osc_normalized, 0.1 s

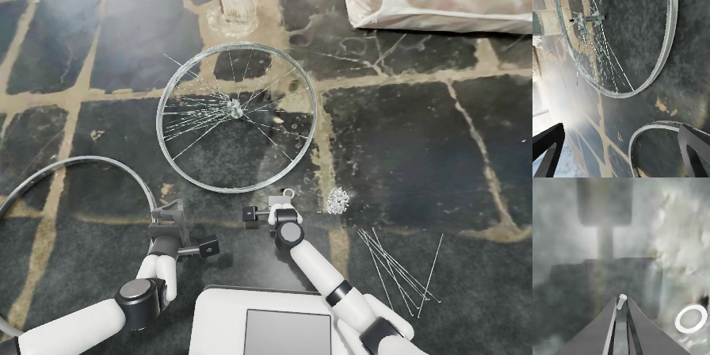R 418 46 43, 10 16 -98, 99 9 12, 8. L 350 264 283, 78 4 -62, -62 0 -78, 89. Camera 220 6 941, 34 8 -94, 6 -100 -7

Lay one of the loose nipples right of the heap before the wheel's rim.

[0.001, 0.095, -0.005, 0.018, -0.010, 0.013, 0.90, 0.000, 0.000, 0.000, 0.000, 0.000, 0.000, -0.98]
